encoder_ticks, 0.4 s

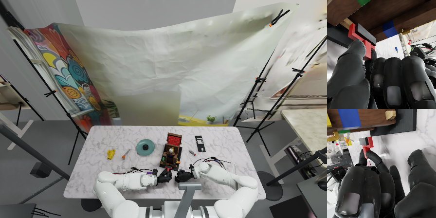R joints -37 -40 -7 -87 -123 4 -48, 350 -68 48, 26 27 -93, 37 -91 -16, 32, tips 15 -133 209, 29 -160 196, 12 -122 113, 25 -126 115, 25 -115 98. L joints 29 -47 30 -94 146 21 1, 382 15 62, 85 -21 -48, -24 -97 -2, 13, tips -7 155 187, 2 164 189, -9 130 109, -4 127 98, 8 126 85. Camera -88 66 1320, 69 -1 -73, -1 -100 1
1622,1594,1966,1061,654,2095,1504,32,15,-133,209,29,-160,196,12,-122,113,25,-126,115,25,-115,98,2378,1517,2389,975,3707,2290,2060,13,-7,155,187,2,164,189,-9,130,109,-4,127,98,8,126,85

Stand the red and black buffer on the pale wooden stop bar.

1623,1594,1966,1061,654,2095,1504,31,15,-133,210,29,-160,196,12,-122,113,25,-126,115,25,-115,98,2375,1501,2381,1002,3691,2299,2075,0,-7,155,186,2,164,189,-9,130,109,-4,127,98,8,126,85
